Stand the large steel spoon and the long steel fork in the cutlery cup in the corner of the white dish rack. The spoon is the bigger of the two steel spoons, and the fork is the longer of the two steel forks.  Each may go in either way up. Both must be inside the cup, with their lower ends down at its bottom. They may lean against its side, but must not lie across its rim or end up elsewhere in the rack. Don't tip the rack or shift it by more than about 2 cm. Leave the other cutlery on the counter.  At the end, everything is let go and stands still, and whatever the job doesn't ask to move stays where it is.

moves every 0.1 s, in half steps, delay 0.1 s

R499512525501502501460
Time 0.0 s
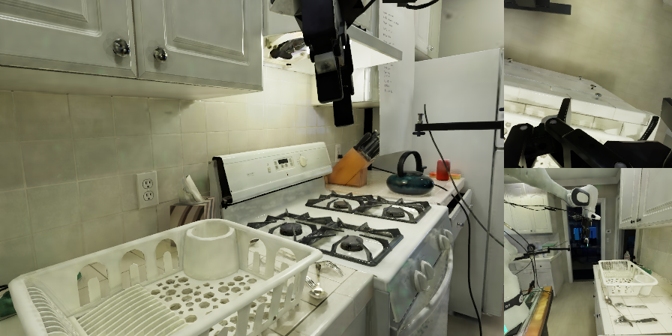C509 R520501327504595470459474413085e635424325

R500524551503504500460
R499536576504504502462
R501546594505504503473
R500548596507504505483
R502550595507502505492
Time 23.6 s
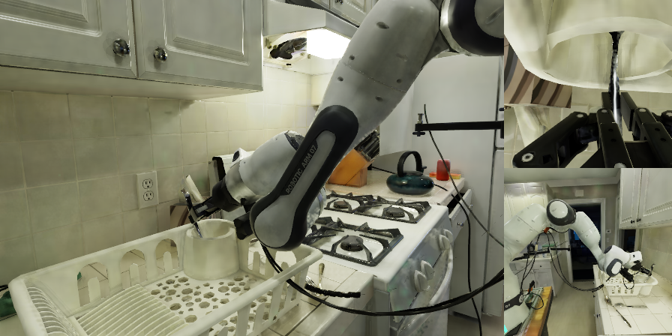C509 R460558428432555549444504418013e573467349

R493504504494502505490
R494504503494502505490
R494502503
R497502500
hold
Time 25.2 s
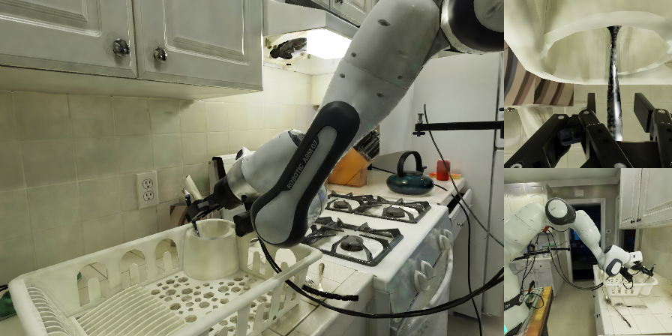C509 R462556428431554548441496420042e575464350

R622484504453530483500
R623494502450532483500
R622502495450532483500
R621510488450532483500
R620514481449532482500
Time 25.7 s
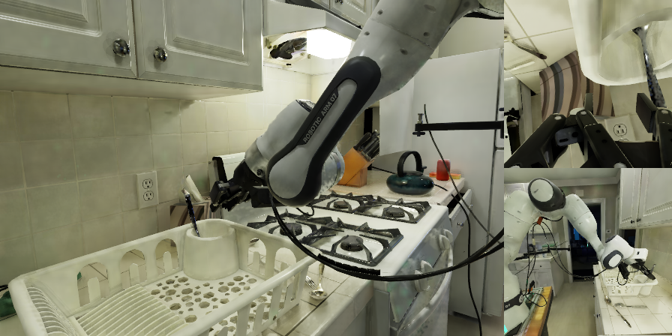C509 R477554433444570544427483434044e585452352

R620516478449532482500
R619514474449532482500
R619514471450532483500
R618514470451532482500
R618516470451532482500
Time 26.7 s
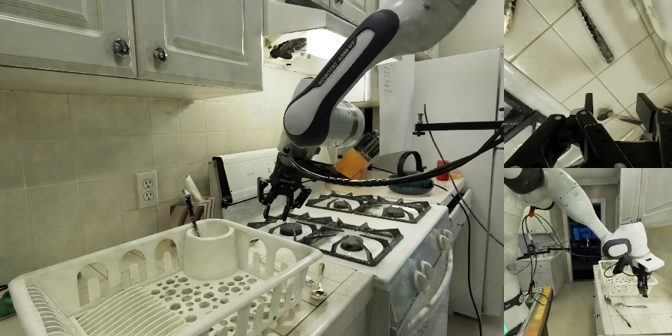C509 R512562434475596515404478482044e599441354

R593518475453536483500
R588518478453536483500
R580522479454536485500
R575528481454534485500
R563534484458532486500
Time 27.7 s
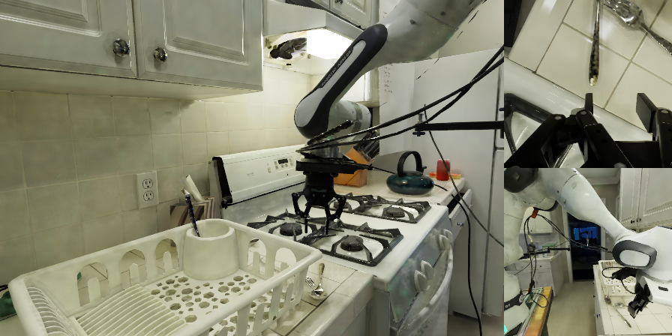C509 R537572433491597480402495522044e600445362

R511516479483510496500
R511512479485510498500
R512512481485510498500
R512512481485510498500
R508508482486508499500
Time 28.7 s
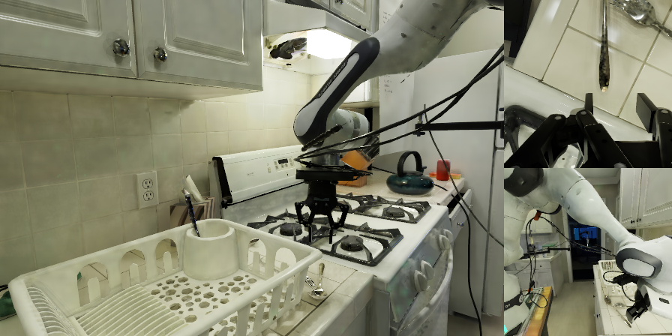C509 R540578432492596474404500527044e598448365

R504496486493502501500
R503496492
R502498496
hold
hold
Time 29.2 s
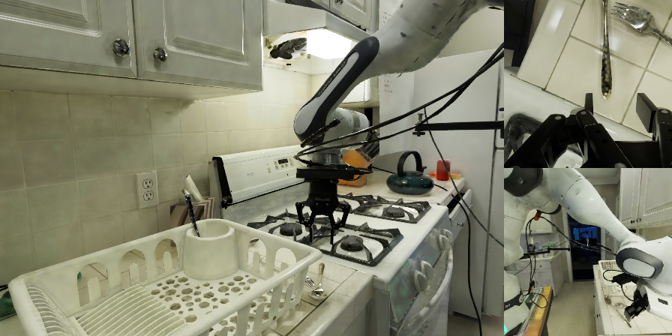C509 R540577430491595470404500529044e598448365

hold
R499510490500498500487
R500522482500496500487
R498532477500496500490
R497542473
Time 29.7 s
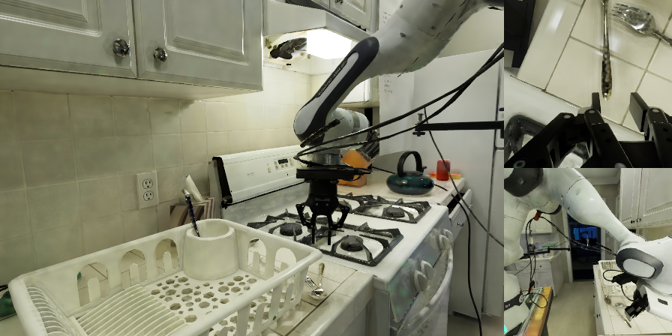C509 R540578429491595470404501529031e598448365

R497548476
R495550480
R495550486505496503500
R495550486505496503500
R496544487505496503500
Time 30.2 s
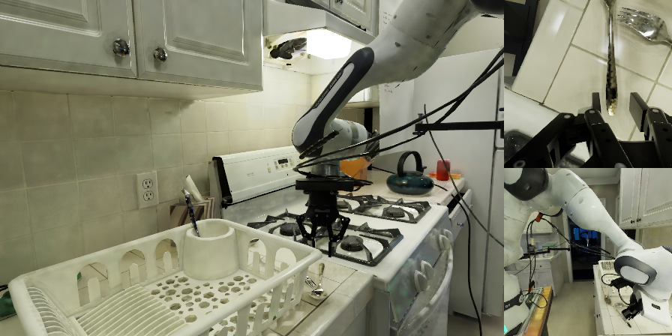C509 R539584426492594468404502529031e596450366

R496538487
R498528491
R497522494
R497514497
R497512497
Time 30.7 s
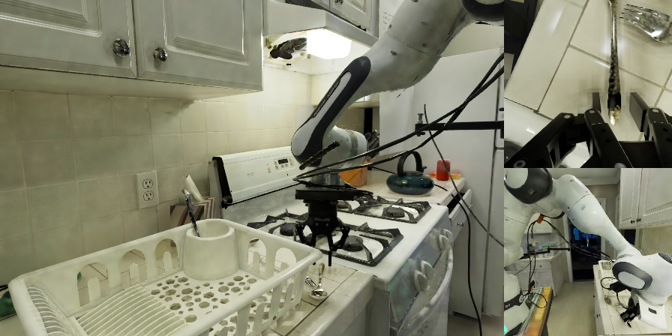C509 R539589425493595468404502528031e594452366

R497510497
R497510497
R497510497
R499508496
R500506494501500501469
R502502496500500500469
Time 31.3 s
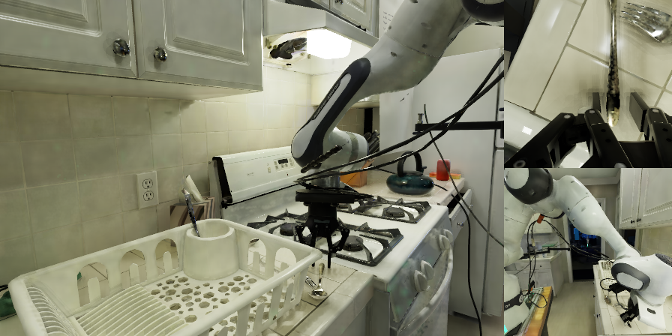C509 R539590425492595470404500527030e594452366

R503498497500500500472
R503498497500500500482
R507482502500500500487
R508466506501498499487
R519434515506490497487
R530402521512482495490
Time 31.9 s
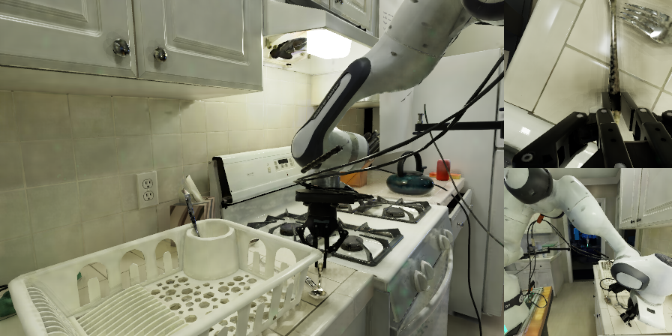C509 R538589425491595470404500527013e595451366

R538384522519474494490
R542376514520470493490
R536406498513476494490
R529438490507486493490
R526468487503492495490
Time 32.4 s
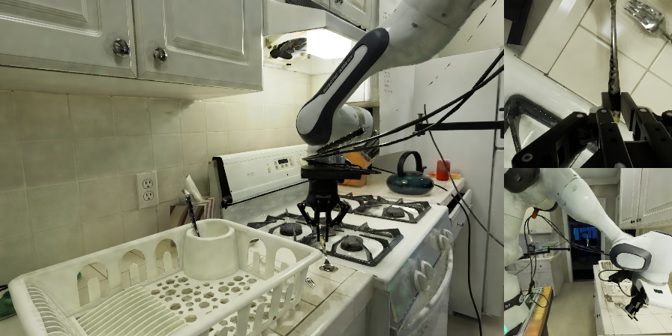C509 R541574430495598480401498514013e600444361

R526484493500496494490
R523490498500496494490
R520488501500498494490
R514486501
R509486498
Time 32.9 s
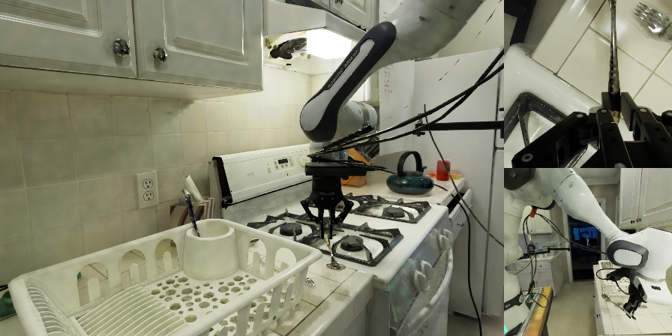C509 R543573429497598481401499511013e602442359

R504488496
R502494496
hold
hold
hold
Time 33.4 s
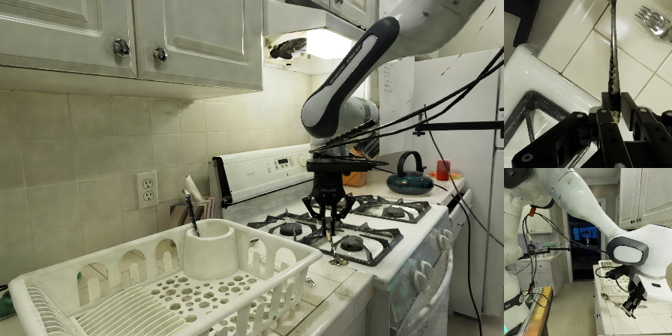C509 R544571428498598481401500511013e602441358

hold
R497502503
R497502503
R497502503
R497502503
R497502503
R497502503
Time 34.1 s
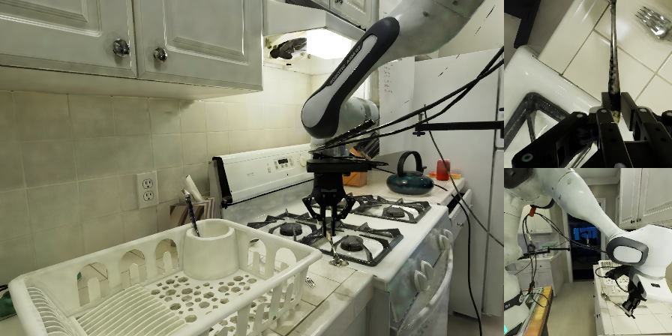C509 R544571428498598480401500512013e603441358

R495480515508494500490
R493458525514488501490
R479432540527480503490
R465414550535474506490
R444402548542472508490
R428396543543470509490
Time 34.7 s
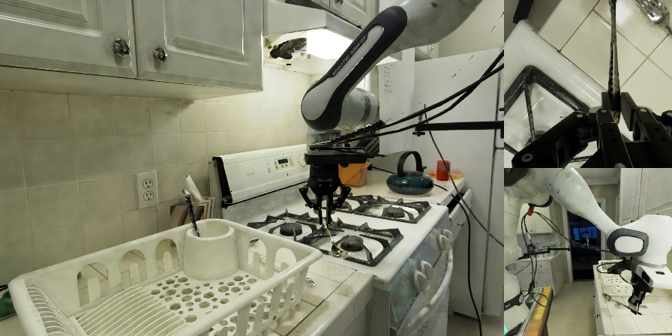C509 R541563434500600493400500501013e604439355

R412394533545472511490
R401392527545472511490
R391392522546474512490
R384394521546474512490
R379398515546474512490
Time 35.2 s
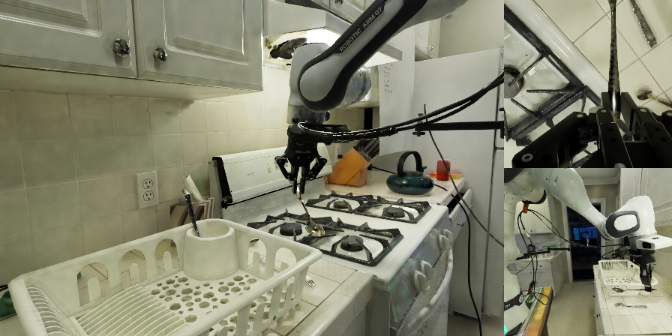C509 R524543439493598521402497482013e607435349

R375402513545474514490
R372408510546476515490
R371412509546476515490
R381428508542478514490
R389442508539480513490
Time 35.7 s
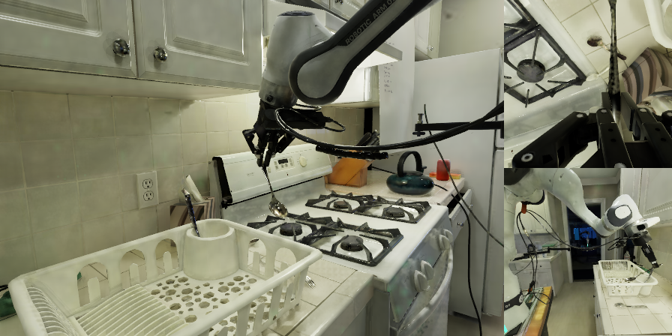C509 R502525440480587546406496466013e605434344

R395454511535484512490
R395460511535484512490
R393462510535484512490
R393466507535484512490
R391474507535484515490
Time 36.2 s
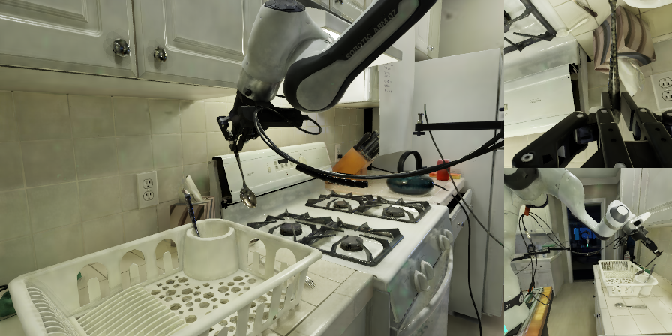C509 R485515439469573561410498456013e600437342

R385482506536484516490
R398490506530486513490
R412524507525488510490
R426552507521488508490
R446580508515490505490
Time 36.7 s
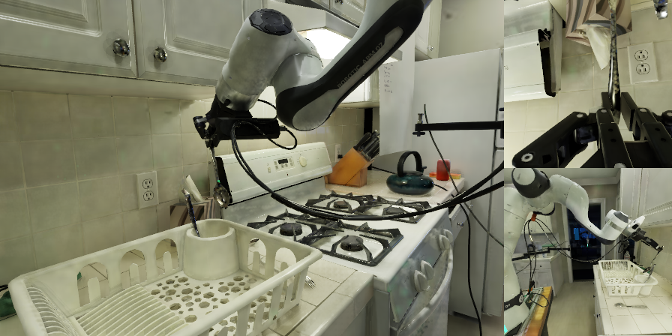C509 R470513438459559570413499450013e590443339

R460596509511492503490
R470580508507494502490
R473578506504494502490
R476578503504494502490
R479582500504494502490
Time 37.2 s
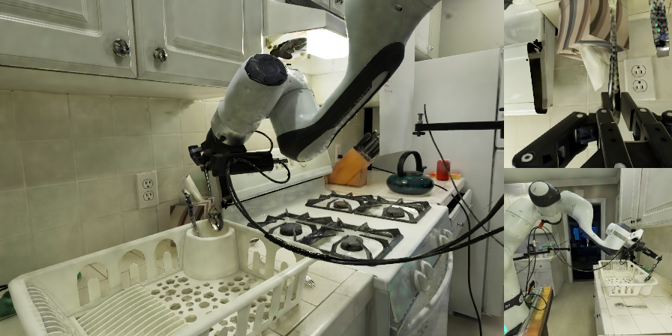C509 R467529439458556571414500449013e580452336

R482568500504496502490
R480564499504494502490
R480556499504494502490
R483550499503494500490
R483546499503494500490
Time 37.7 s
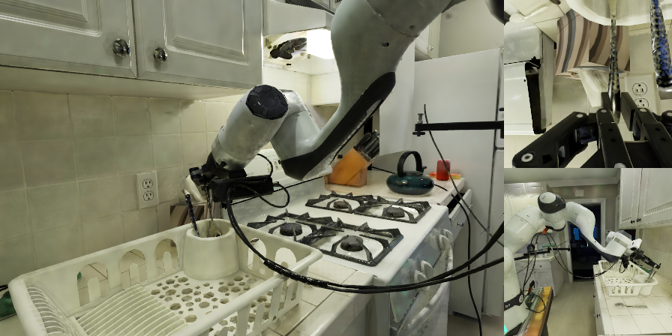C509 R467541438457555572414499449013e574459333

R483540499503494500490
R483532499503494500490
R486530499503494500490
R486528499501494499490
R489528499501494499490
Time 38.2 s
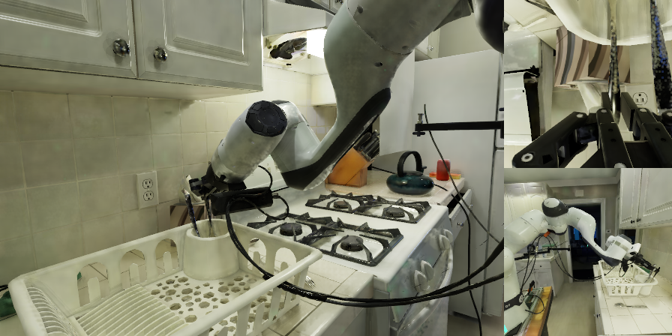C509 R467546438457555572414499449013e570464332

R489528499501494499490
R489522499501494499490
R490518501501494499490
R489514502
R489510502
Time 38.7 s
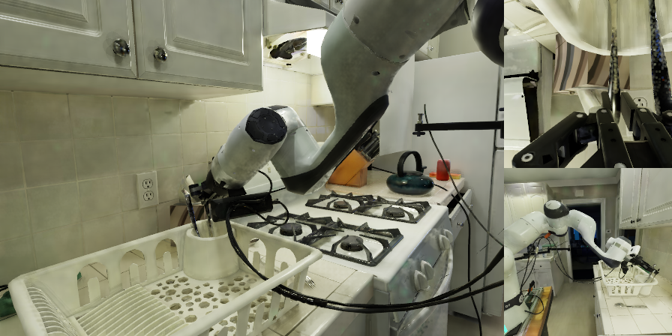C509 R466549438457555572414500449013e569466331

R490510501
R490510501
R491510502
R493508501
R494504503
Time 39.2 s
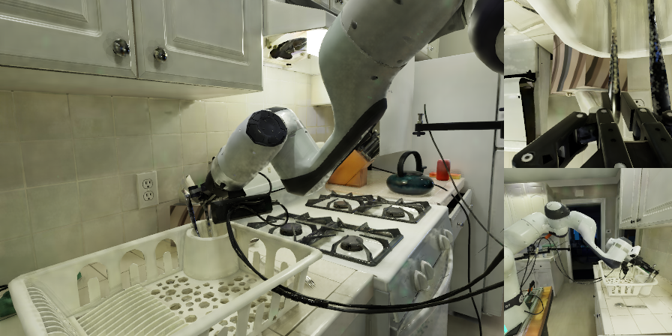C509 R466550438456555572415501448013e569467331

hold
hold
hold
hold
hold
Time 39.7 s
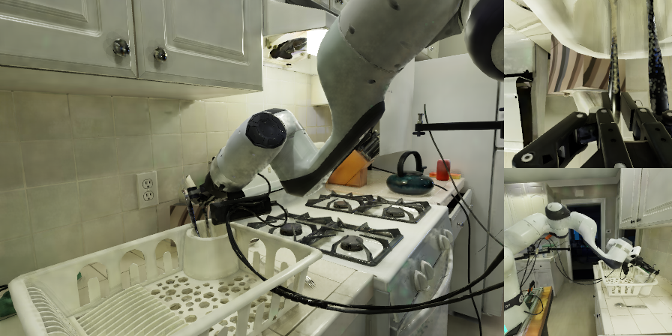C509 R465550438456554571415501447013e568468331

hold
hold
R503500500499502501522
R501500499499500501522
R508492491499500501522
R511484479499500501513
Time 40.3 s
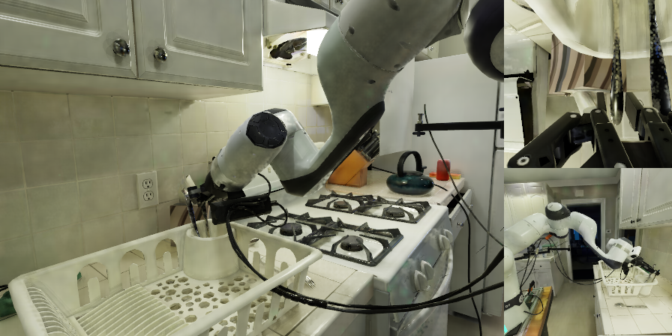C509 R465550438456554571415500447027e568468331

R520466463496500498540
R531450451495500497540
R543426440488502492540
R552408435485502486537
R553406436481500482528
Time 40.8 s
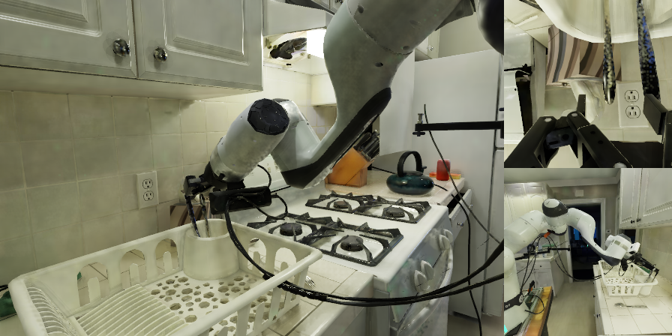C509 R465543435455555571415498447062e572462331

R552408438476498482519
R545440449480496483509
R541474458485496486500
R533504465491496487500
R527522470494498487500
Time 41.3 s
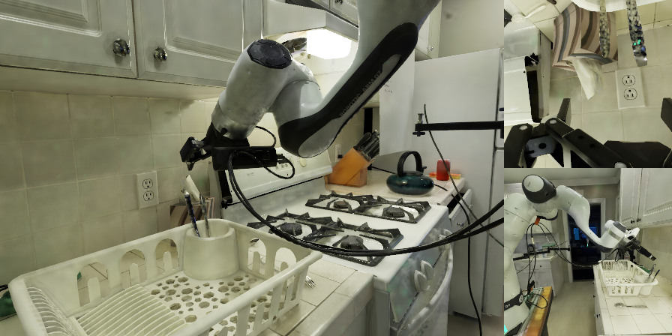C509 R469527431458562566415497448085e586446336

R523526474495498488500
R520522477496498490500
R518512481496498493500
R513502488
R510496493
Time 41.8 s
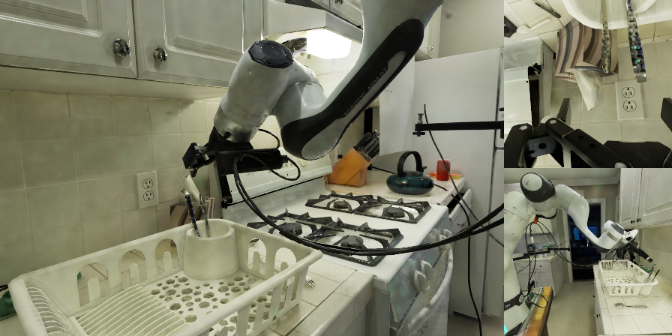C509 R471531428460565564415500447085e587445336

R506494497
hold
hold
R496502501
R496504501
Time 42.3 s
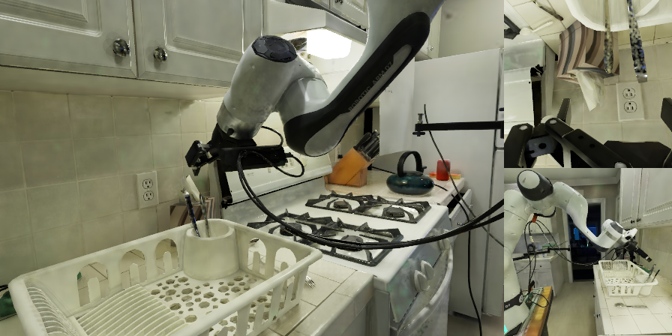C509 R472530427460566564415500447085e589443336

R496502501
R497502503
R497502503
R497502503
R497502503
R497502503
R497502503
R497502503
R496502504
R496500504
R496498504
R496496504
R496496504
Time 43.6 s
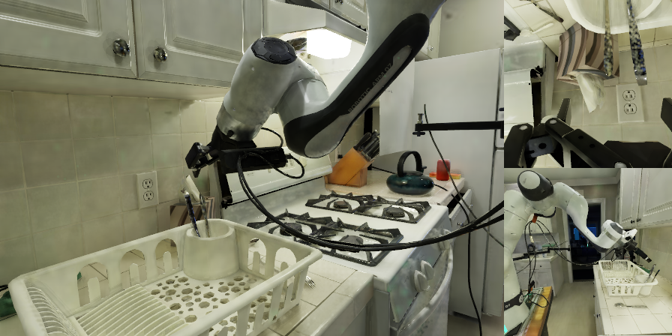C509 R472530427460566564415500447085e589444336

R496496504
R497498503
hold
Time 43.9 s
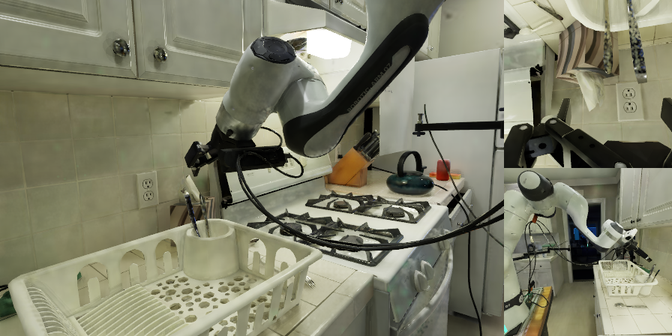C509 R472530427460566564415500447085e588444336

done
